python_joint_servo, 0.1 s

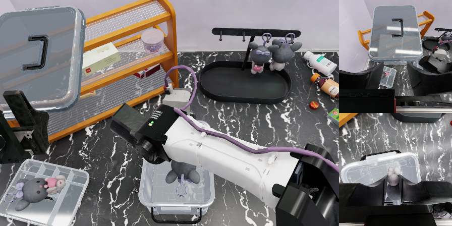R joints 58 124 107 -64 43 62, 317 10 101, 64 -28 -72, -21 -96 18, 32. L joints -32 45 72 -48 -35 -13, 226 268 359, 95 9 -28, 9 -100 0, 69. Camera 4 0 705, 56 7 -83, 4 -100 -6
right.servo_j([1.006, 2.164, 1.867, -1.117, 0.748, 1.082])
right.gripper.move(0.032)
left.servo_j([-0.561, 0.779, 1.257, -0.843, -0.615, -0.219])
left.gripper.move(0.069)

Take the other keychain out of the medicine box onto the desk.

right.servo_j([0.997, 2.053, 1.966, -1.199, 0.740, 0.957])
right.gripper.move(0.000)
left.gripper.move(0.029)
